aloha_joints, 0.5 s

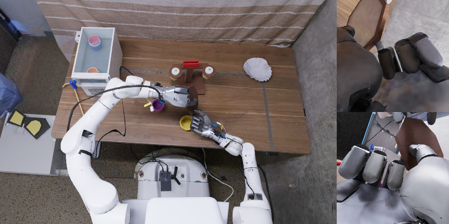R joints -63 -22 0 -92 94 -56 20, 482 -79 198, 36 49 80, -6 -84 54, 6, tips -42 -157 225, -42 -168 226, -22 -142 136, 2 -144 130, 17 -149 127. L joints 1 44 51 -96 87 -54 38, 507 -51 261, 54 -45 -71, -13 -88 46, 46, tips -76 142 216, -75 197 217, -40 149 120, -16 154 117, 1 158 112. Camera 50 49 1221, 38 0 -93, 2 -100 1
[0.019, 0.768, 0.882, -1.674, 1.527, -0.949, 0.670, 0.48, -0.076, 0.142, 0.216, -0.075, 0.197, 0.217, -0.040, 0.149, 0.120, -0.016, 0.154, 0.117, 0.001, 0.158, 0.112, -1.092, -0.377, 0.000, -1.598, 1.647, -0.975, 0.354, 0.06, -0.042, -0.157, 0.225, -0.042, -0.168, 0.226, -0.022, -0.142, 0.136, 0.002, -0.144, 0.130, 0.017, -0.149, 0.127]

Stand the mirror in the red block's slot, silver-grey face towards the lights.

[0.018, 0.767, 0.883, -1.671, 1.531, -0.948, 0.678, 0.00, -0.066, 0.162, 0.210, -0.065, 0.175, 0.212, -0.040, 0.149, 0.120, -0.016, 0.154, 0.117, 0.001, 0.158, 0.112, -1.092, -0.377, 0.000, -1.598, 1.649, -0.975, 0.354, 0.00, -0.042, -0.157, 0.225, -0.042, -0.167, 0.226, -0.022, -0.142, 0.136, 0.002, -0.144, 0.130, 0.017, -0.149, 0.127]
